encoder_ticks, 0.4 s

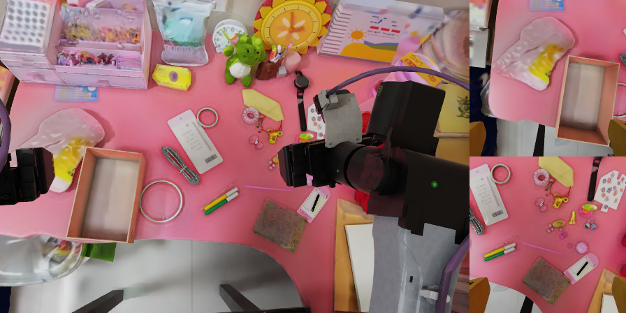R joints -14 84 92 -76 -9 -22, 312 -271 264, 41 7 -91, 17 -99 0, 88. L joints -9 78 89 -76 -5 -10, 293 188 276, 44 2 -90, 4 -100 0, 84. Camera 169 -63 755, 27 -14 -95, -4 -99 14
1890,2999,3092,1187,1940,1798,88,1946,2933,3057,1188,1990,1931,84

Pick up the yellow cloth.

1873,3074,3074,1278,1877,1684,86,1821,2984,3037,1240,1886,1712,78
